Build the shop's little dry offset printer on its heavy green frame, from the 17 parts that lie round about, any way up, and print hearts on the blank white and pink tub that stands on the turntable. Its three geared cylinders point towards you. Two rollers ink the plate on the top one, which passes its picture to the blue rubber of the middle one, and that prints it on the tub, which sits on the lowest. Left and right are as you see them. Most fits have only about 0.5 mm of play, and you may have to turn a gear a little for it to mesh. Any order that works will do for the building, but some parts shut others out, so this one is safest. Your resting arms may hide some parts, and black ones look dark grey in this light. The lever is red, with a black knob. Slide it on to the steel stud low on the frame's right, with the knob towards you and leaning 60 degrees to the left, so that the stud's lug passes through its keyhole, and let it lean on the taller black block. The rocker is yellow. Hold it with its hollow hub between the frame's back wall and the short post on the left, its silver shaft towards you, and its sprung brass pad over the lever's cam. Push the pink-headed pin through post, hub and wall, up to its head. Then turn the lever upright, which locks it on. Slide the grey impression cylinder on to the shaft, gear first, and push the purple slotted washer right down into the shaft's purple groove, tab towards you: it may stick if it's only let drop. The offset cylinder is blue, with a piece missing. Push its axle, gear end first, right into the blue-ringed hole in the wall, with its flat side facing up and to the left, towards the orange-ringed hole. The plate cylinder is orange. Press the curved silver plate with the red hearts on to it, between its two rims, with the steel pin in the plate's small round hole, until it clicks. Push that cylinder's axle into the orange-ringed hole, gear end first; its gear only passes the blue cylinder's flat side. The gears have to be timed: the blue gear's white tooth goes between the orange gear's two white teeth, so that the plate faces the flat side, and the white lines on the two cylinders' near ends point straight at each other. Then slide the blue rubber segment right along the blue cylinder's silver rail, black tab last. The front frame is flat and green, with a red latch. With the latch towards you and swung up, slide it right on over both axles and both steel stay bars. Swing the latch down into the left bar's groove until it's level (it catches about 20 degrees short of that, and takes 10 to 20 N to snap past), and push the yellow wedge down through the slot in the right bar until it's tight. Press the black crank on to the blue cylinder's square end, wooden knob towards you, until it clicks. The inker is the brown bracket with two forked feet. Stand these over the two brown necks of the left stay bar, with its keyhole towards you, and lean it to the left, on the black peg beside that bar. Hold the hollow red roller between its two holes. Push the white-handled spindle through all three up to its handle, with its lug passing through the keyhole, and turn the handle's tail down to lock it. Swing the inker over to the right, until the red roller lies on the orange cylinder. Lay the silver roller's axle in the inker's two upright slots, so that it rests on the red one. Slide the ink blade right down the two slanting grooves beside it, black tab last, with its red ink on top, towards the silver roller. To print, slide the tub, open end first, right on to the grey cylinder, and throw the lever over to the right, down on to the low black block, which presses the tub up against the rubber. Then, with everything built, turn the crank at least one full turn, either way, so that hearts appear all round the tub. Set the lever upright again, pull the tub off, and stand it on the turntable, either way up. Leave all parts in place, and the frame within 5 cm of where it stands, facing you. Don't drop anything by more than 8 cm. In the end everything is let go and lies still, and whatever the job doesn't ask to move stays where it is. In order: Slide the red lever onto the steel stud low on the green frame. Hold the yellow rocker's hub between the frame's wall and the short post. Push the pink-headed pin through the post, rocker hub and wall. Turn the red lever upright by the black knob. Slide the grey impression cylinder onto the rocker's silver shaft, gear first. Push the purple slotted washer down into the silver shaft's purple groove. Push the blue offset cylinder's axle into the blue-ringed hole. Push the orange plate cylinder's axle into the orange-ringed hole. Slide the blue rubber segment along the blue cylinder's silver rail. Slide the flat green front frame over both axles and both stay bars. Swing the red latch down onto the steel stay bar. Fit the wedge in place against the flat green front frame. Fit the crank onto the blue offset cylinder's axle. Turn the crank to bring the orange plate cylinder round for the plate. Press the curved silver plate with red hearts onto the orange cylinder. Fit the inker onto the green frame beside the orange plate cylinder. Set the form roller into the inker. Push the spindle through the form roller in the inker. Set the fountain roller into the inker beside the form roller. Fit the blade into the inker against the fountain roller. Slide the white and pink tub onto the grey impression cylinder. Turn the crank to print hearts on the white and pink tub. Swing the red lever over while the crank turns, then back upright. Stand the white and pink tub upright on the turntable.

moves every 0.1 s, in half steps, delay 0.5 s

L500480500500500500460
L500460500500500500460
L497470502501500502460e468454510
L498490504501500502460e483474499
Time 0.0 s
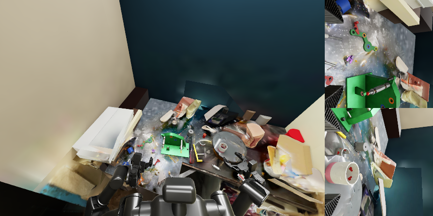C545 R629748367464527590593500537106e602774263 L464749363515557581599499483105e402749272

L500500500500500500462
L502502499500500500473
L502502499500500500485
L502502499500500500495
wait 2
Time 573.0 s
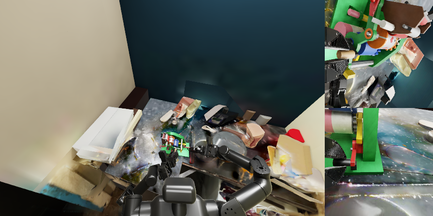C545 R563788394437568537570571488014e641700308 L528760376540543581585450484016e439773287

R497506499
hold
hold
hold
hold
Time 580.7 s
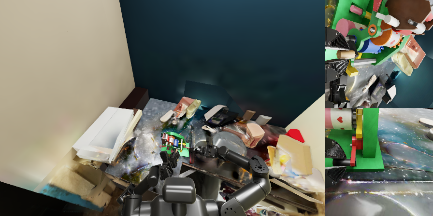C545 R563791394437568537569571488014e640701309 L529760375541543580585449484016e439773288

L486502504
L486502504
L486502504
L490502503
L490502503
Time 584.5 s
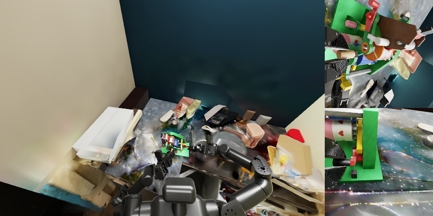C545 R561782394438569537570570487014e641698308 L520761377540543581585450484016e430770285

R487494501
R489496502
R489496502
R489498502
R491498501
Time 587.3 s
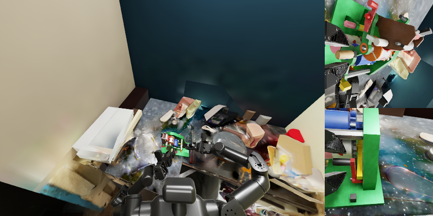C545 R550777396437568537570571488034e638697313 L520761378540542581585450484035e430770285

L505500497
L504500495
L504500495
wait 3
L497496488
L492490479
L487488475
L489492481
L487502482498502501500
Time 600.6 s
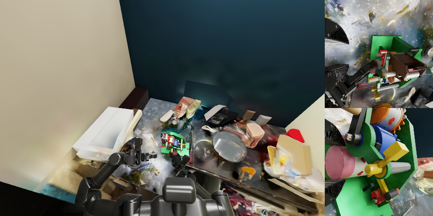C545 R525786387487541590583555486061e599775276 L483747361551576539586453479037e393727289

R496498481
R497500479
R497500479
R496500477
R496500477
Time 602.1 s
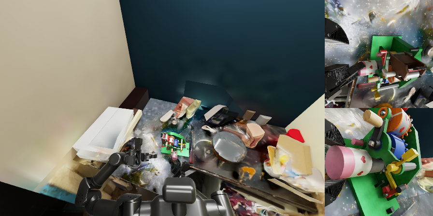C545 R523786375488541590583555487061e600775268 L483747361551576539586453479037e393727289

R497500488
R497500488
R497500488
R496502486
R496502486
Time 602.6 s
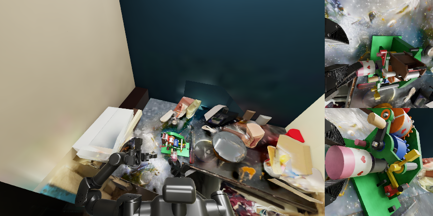C545 R523786373488541590583555486061e601775267 L483747361551576539586453479037e393727289

R497500488
R498500492
R499500494
R500500496
R498500497
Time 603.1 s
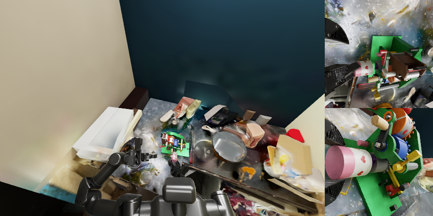C545 R522786370488541590583555487061e601774265 L483747361551576539586453479037e393727289

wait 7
R510502494
R521506488501500497490
R526508485
R521506488
R523504491501498497490
R527502491501498495490
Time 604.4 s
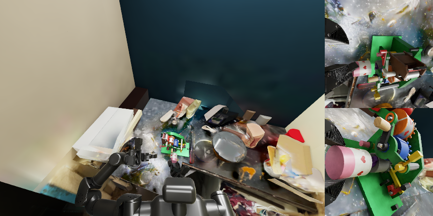C545 R523786369487541590583555486061e602774264 L483747361551576539586453479037e393727289

R529502490500498493490
R529502490499498494490
R529502490499498494490
R529502490500498493490
R525504492500498493490
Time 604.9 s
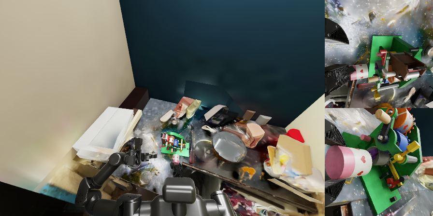C545 R529787366488541590584552488061e608771261 L483747361551576539586453479037e393727289

R526500494500498493490
R528496497499498491490
R530496499499496491490
R530496499499496491490
R531496498500496488490
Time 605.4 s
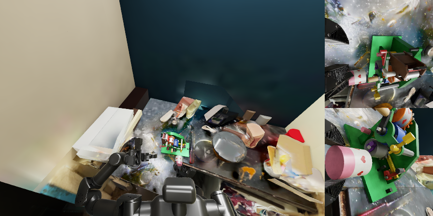C545 R535788363489542590588547489061e616766260 L483747361551576539586453479037e393727289

R531496498500498488490
R531496498499498491490
R524496497500498493490
R524492502499496491490
R526490505498496489490
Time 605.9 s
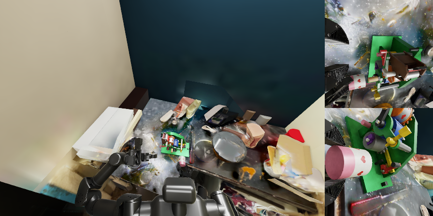C545 R542787362489544589591540491061e623761261 L483747361551576539586453479037e393727289

R531486509500496488490
R528486509500496488490
R528486509502496487490
R528486509502496487490
R526488508499496491490
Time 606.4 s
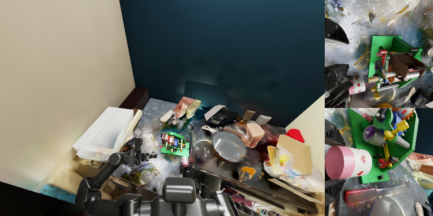C545 R549786361491546588594532493061e630755263 L483747361551576539586453479037e393727289

R523484512499496491490
R524482513500496488490
R525482515502496487490
R525482515500496488490
R525482515500496488490
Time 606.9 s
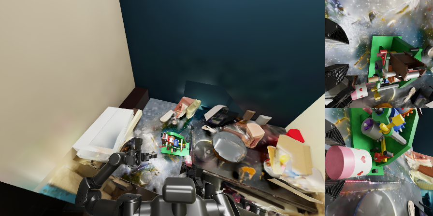C545 R556784362492548587597523496061e637747266 L483747361551576539586453479037e393727289

R525478515502496487490
R522484513501496490490
R540470525498492480490
R562456538496488470490
R573436552501486462490
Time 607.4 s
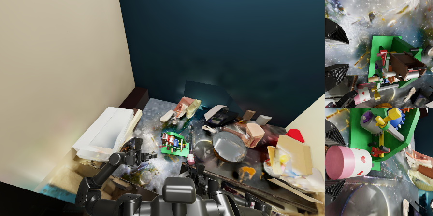C545 R562781365493550586599513500061e643737271 L483747361551576539586453479037e393727289

R570438551498484462490
R566438552497484464490
R567438553497484464490
R565442550495484464490
R564444548495484464490e494454501
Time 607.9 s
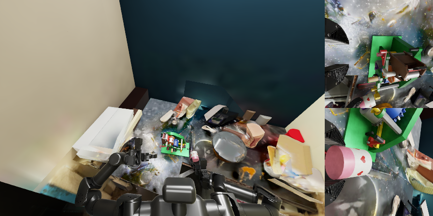C545 R573775370497555583599493508061e648718277 L483747361551576539586453479037e393727289

R558444547496484465490e493464504
R555446546495484468490
R552454541492484467490
R551460535491484466490
R539468526493486472490
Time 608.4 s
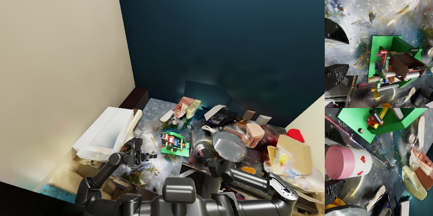C545 R589763380502562579590464526061e649691282 L483747361551576539586453479037e393727289

R530476519495490480490
R525482515494490482490
R524484513495492484490
R524484513495490484490
R523484512491488482490
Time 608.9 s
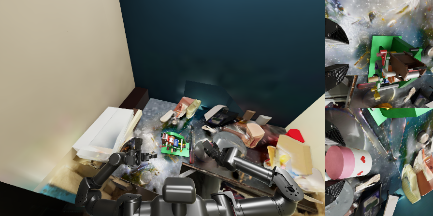C545 R601753389509566575572444542061e645677285 L483747361551576539586453479037e393727289

R526482512491490482490
R519484512496494486490
R521488508494492485490
R524488509490486480490
R527484510492488479490
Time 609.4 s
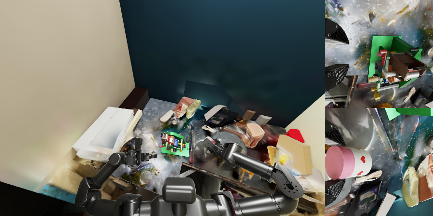C545 R607750391511569571558437552061e640668286 L483747361551576539586453479037e393727289

R527488507490488480490
R529488506487484478490
R524490505490488483490
R525488506491488482490
R528490504486482476490
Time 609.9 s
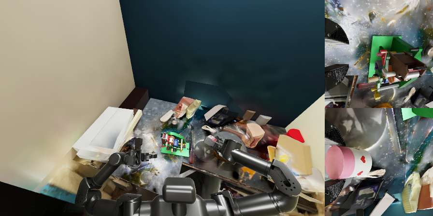C545 R612747394515572568541433562061e636661287 L483747361551576539586453479037e393727289

R522492501491488485490
R523492500491488485490
R527494498486482476490
R531492500484480473490
R528496497483478475490
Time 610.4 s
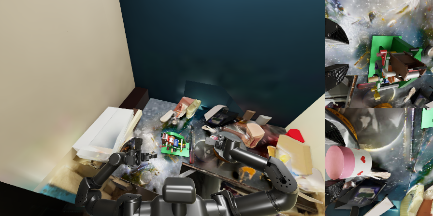C545 R618745395519576562518435574061e630654288 L483747361551576539586453479037e393727289

R531498493481478476490
R532500490481480476490
R529498494481480476490
R527500491479478477490
R527500491479478477490
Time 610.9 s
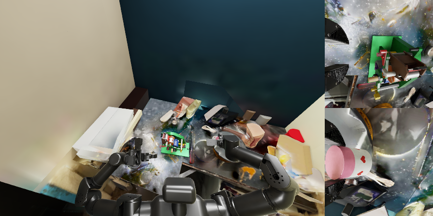C545 R623744395524579556492444583061e623648289 L483747361551576539586453479037e393727289

R526502489480478479490
R518500494488488488490
R518500494488490488490
R516500492484484484490
R515502494486486488490
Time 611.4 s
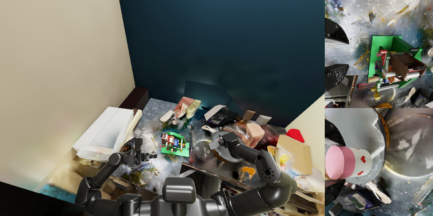C545 R630744392530583547464464586061e617644291 L483747361551576539586453479037e393727289

R516500495489488490490
R516502495487486489490
R515502494487486489490
R512500497492492491490
R508502498495496496490
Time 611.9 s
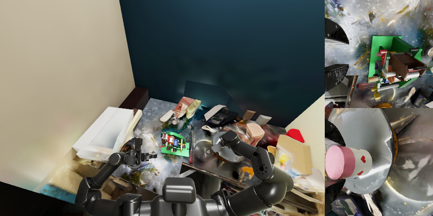C545 R633745390534585540448481584061e614642293 L483747361551576539586453479037e393727289

R504504500496496498490
R505506501
R504508500498498497490
R504508500
R504506500498498497490
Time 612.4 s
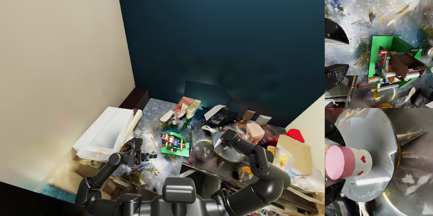C545 R635746389536586536439493579061e612642295 L483747361551576539586453479037e393727289

R504508500496496498490
R503508501
R505506501499498498490
R504506500498498497490
R504508500
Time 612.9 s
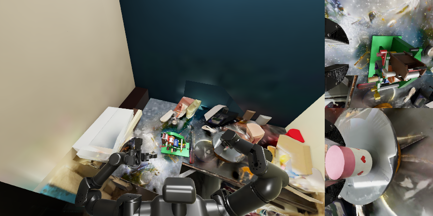C545 R636749388537586535437496578061e612642296 L483747361551576539586453479037e393727289

R503506501499498498490
hold
hold
hold
hold
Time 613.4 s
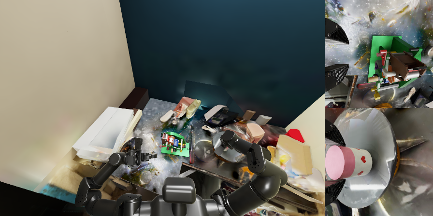C545 R637751388538586534435499576061e612643298 L483747361551576539586453479037e393727289

R500502500
R500506500
R500508500
R500510500
R500510500
R500510500
R500510500
R500508500
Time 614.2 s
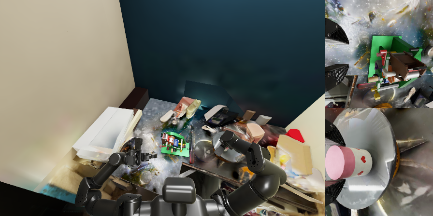C545 R637752388538586534435499576061e612643299 L483747361551576539586453479037e393727289

R499508498
R498506501
R498506501
R498506501
R498506501
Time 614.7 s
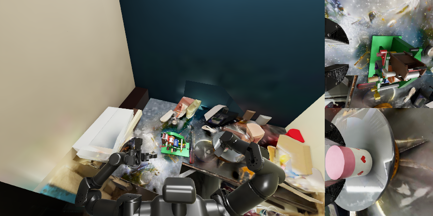C545 R637754388538586534435499576061e612644300 L483747361551576539586453479037e393727289

R498508501
R498508501
R497506499
R497508499
R500500500
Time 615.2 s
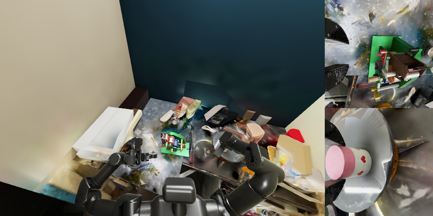C545 R637756388538586534435499576061e612644301 L483747361551576539586453479037e393727289

R500500500
hold
hold
hold
R500500500502500499522
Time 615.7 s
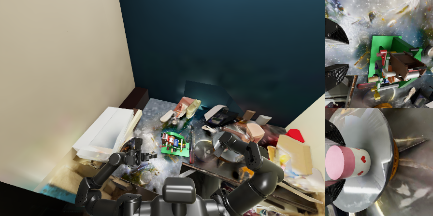C545 R637756388538586534434499576061e612645301 L483747361551576539586453479037e393727289

R500500500502500499522
R499500498500500500520
R500500500500500500509
hold
hold
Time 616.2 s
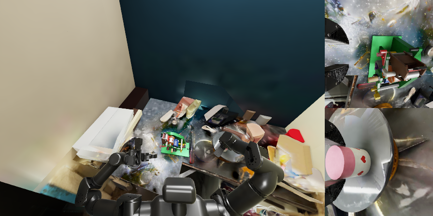C545 R637756388538586534435499576061e612645301 L483747361551576539586453479037e393727289

hold
hold
hold
hold
hold
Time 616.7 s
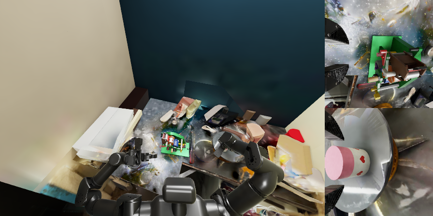C545 R637756388538586534435499576082e612644300 L483747361551576539586453479037e393727289

hold
R495488496
R490478492
R488462491
R489452490
R494436494
R496426498
R502450503
R502480503
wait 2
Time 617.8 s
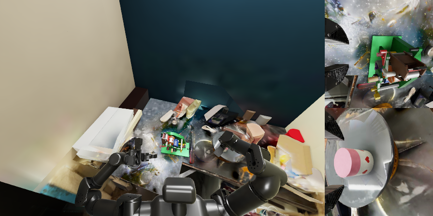C545 R635747386538586534434500575082e610641296 L483747361551576539586453479037e393727289

hold
hold
hold
hold
hold
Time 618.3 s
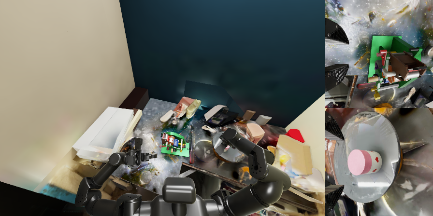C545 R635741386538586535435499576082e609639292 L483747361551576539586453479037e393727289

hold
hold
hold
hold
hold
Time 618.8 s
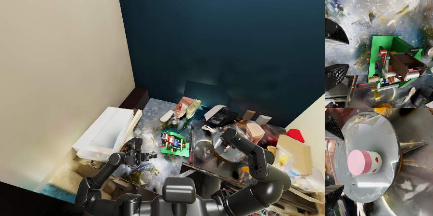C545 R635741386538586534434499576082e609639292 L483747361551576539586453479037e393727289

hold
hold
hold
hold
hold
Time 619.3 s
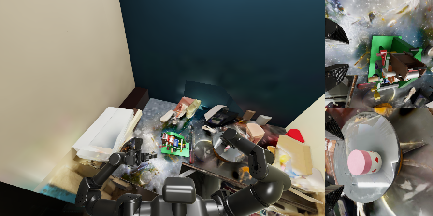C545 R635741386538586534435499576082e609639292 L483747361551576539586453479037e393727289

done
